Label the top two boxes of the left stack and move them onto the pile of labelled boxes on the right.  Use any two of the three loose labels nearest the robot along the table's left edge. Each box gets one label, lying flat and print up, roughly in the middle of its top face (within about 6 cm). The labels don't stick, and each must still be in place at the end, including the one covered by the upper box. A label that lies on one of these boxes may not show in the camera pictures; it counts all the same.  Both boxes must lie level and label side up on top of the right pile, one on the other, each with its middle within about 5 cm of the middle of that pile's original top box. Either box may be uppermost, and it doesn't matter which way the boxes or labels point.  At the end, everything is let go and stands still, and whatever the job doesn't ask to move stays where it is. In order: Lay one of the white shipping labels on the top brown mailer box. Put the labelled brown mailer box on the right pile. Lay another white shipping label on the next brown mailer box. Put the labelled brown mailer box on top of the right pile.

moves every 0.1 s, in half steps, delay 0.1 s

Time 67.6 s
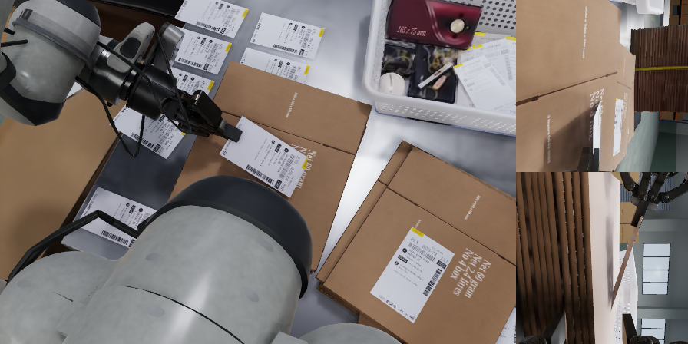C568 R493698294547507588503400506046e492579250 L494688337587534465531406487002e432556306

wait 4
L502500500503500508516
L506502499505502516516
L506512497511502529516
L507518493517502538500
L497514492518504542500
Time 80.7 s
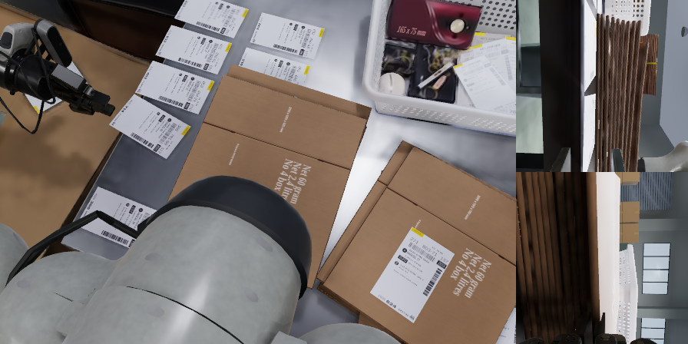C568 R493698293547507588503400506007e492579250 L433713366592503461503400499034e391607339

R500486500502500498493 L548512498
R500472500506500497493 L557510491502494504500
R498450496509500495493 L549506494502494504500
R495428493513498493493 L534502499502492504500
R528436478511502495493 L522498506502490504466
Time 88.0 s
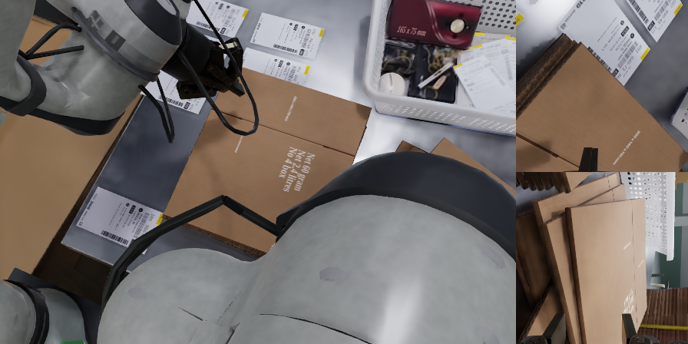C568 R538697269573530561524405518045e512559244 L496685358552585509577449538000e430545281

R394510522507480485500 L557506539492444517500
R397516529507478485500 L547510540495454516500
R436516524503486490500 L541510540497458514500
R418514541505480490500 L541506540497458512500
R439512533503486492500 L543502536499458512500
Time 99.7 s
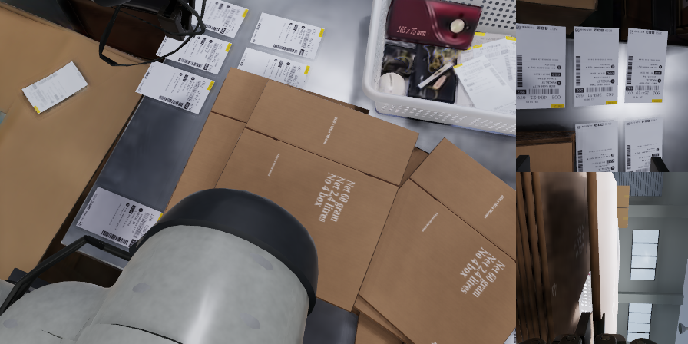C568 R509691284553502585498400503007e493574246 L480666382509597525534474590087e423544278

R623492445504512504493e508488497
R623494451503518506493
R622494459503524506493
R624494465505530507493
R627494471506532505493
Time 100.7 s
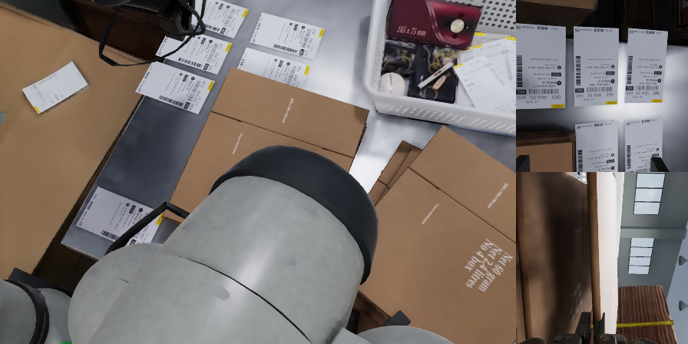C568 R555692267576503564500400505007e499573253 L480666382509597525534474590087e423544278

R508492503508502505493
R501492506508500505493
R501492506506500503493
R501492506506500503493
R502492504
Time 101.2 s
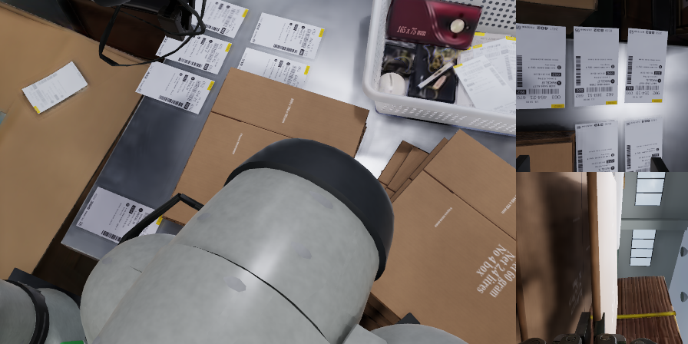C568 R557691267578503562501400504007e501572253 L480666382509597525534474590087e423544278

R500494504
hold
hold
hold
hold
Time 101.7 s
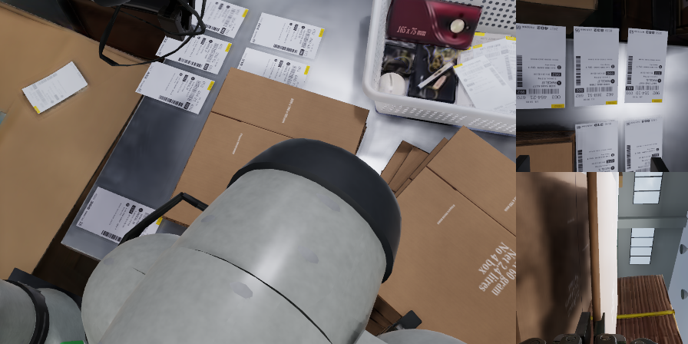C568 R557691268578503562502400502007e501572253 L480666382509597525534474590087e423544278

hold
hold
hold
hold
hold
hold
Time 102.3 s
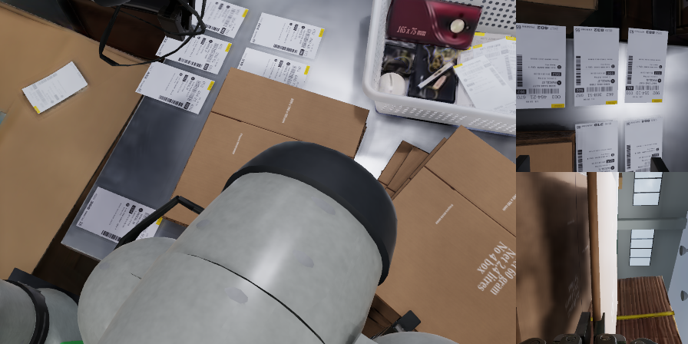C568 R557690268578503563502400502007e501571252 L480666382509597525534474590087e423544278

R502512498496500504493
R502524498493500509493
R502534500489500513493
R499536506489498515493
R501522512488496517514
R505506514489498515513
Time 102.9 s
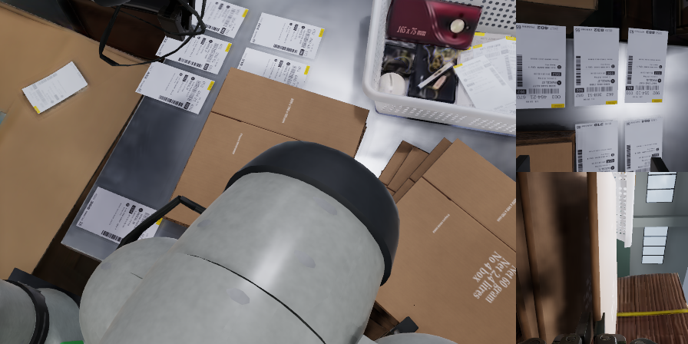C568 R557695266578510562507400507007e502570252 L480666382509597525534474590087e423544278

R505500514484504519513
R501502514480508524500
R493504511477512528500
R487502511477512528500
R476496502482508524500
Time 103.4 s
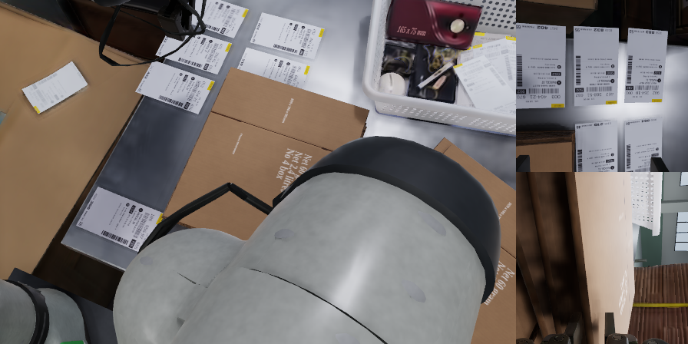C568 R557698265580526554522403514020e511562248 L480666382509597525534474590087e423544278

R467494493484504519500
R458490478489502509500
R450490471492498503500
R444484475496496498540
R439480482497496494540
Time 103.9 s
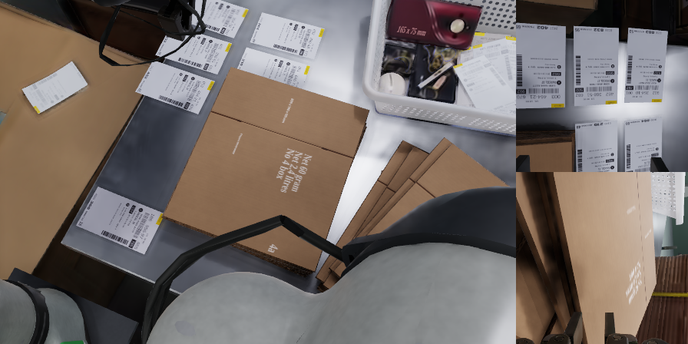C568 R552697261579537548533407517021e518553237 L480666382509597525534474590087e423544278

R434474492499496492540
R430470500501496490540
R428468501501496488539
R428468499499496488525
R444476499497496490512
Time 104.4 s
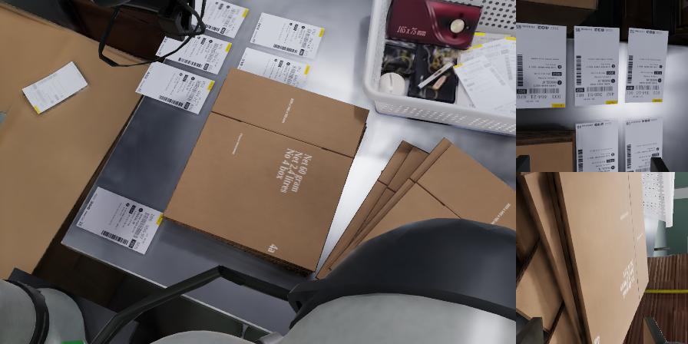C568 R543693258580534550530406515082e516552233 L480666382509597525534474590087e422544278

R462486501497498492500
R476494502495498491500e492510519
R484496503495498493500
R484498501495500493500
R486500501495500493500
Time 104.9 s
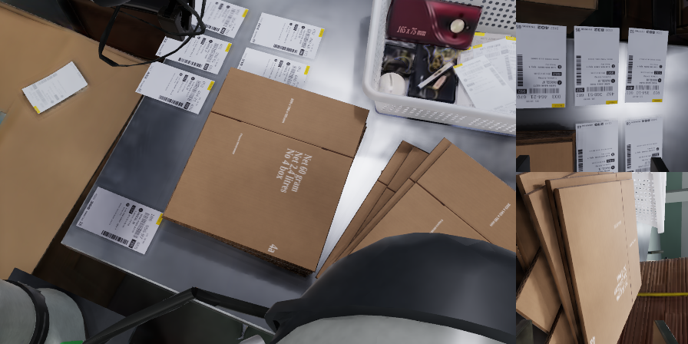C568 R539690258580532551528405514088e515552232 L480666382509597525534474590087e422544278

R488502501494500495500
R492506499494502495500
R498508496
R500508496
R500506496
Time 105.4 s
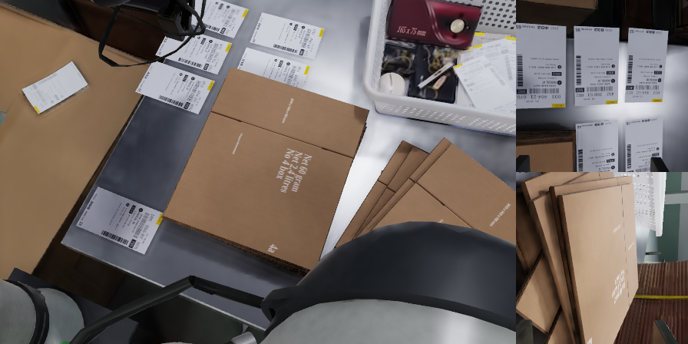C568 R537690258581531551526405517088e515553233 L480666382509597525534474590087e422544278

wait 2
R500496504
R500496504
R500496504
R500496504
R500496504
R500496504
R500496504
R500496504
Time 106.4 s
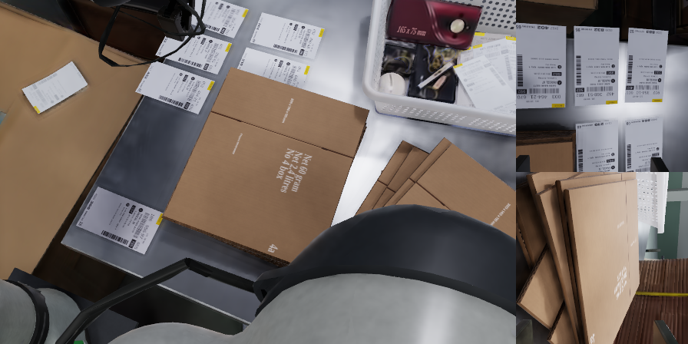C568 R537691258581531549525405518088e514554235 L480666382509597525534474590087e422544278

R500496504
R500496504
R500496504
R502498504
hold
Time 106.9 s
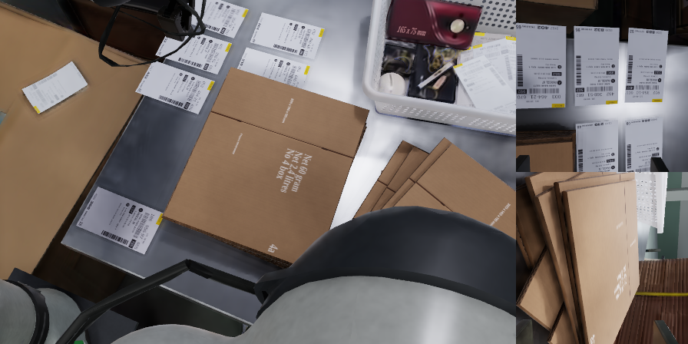C568 R537691258581531550526405517088e514554235 L480666382509597525534474590087e422544278

hold
hold
hold
hold
hold
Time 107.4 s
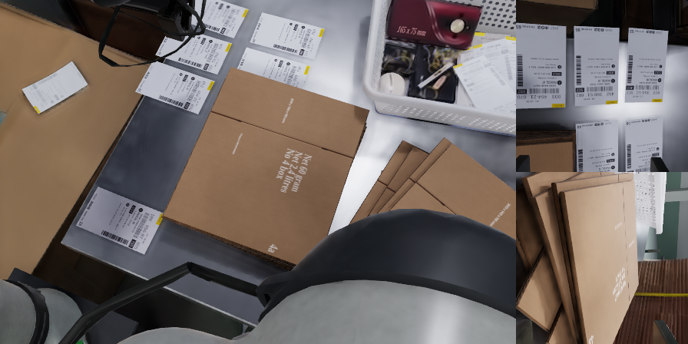C568 R537690258581530550526405516088e514553235 L480666382509597525534474590087e422544278

done
